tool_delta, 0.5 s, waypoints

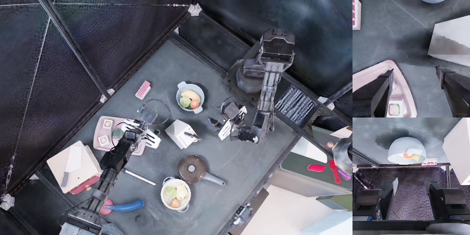R 136 1170 360, -64 50 58, -68 -2 -73, 43. L -113 1169 302, 29 81 51, 87 0 -50, 54. Camera 1301, -1 96 28, 100 1 0

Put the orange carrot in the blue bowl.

R501502498500500499501 L500501501500500500499
